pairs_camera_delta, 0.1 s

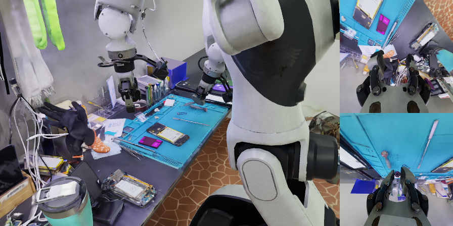R 124 -48 1077, -25 75 62, -54 42 -73, 16. L -117 -26 766, 9 87 49, 9 48 -87, 55. Camera 549, 0 -87 -49

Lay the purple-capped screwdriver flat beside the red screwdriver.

R: position x=+2 y=+9 z=+2 rotation rx=+0.0 ry=-0.3 rz=+0.1 grip=-16 | L: position x=+0 y=+0 z=+0 rotation rx=+0.0 ry=+0.0 rz=+0.0 grip=+1
